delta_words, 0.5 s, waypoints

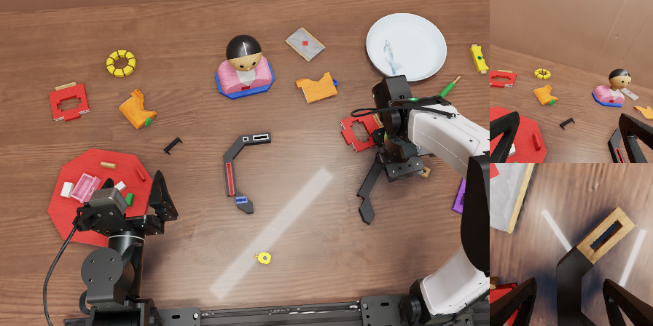R 304 834 294, 25 97 5, 22 -1 -97, 62. L -203 683 204, -1 11 99, 96 -27 4, 93. Camera 850, -2 94 33, 100 2 0

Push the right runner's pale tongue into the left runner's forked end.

R right 1 tipright 1 close 62
